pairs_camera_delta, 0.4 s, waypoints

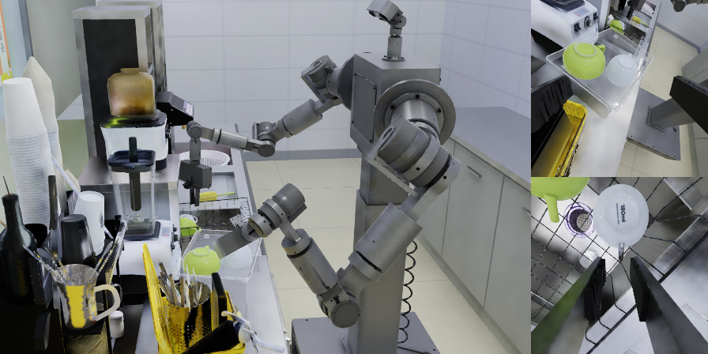R -296 106 2366, -4 96 26, -71 -22 67, 23. L -68 164 1492, -19 21 96, 86 -44 27, 95. Camera 1192, 0 -94 -34

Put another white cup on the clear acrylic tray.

R: position x=+3 y=+56 z=+20 rotation rx=+0.0 ry=-0.1 rz=-0.3 grip=-1 | L: grip=+1
